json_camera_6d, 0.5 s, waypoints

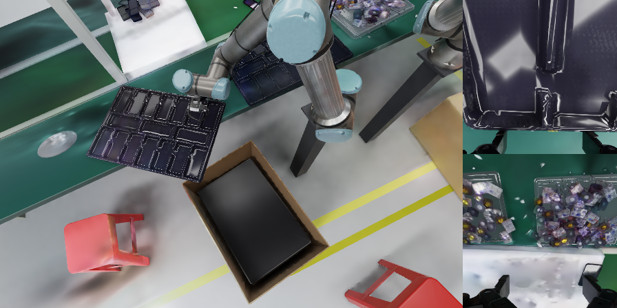R 826 -927 804, -8 -9 99, -90 44 -4, 87. L -106 -271 1103, 20 -5 98, -96 -19 19, 88. Camera 918, -11 -37 -92
{"right": {"position": [0.826, -0.927, 0.804], "rotation": [0.433, 0.894, 0.114, -0.898, 0.439, -0.037], "gripper": 0.087}, "left": {"position": [-0.106, -0.271, 1.103], "rotation": [-0.176, 0.980, 0.091, -0.963, -0.191, 0.188], "gripper": 0.088}}

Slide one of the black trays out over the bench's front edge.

{"right": {"position": [0.826, -0.927, 0.804], "rotation": [0.433, 0.894, 0.114, -0.898, 0.439, -0.037], "gripper": 0.087}, "left": {"position": [-0.106, -0.261, 1.096], "rotation": [-0.193, 0.977, 0.094, -0.959, -0.208, 0.195], "gripper": 0.088}}
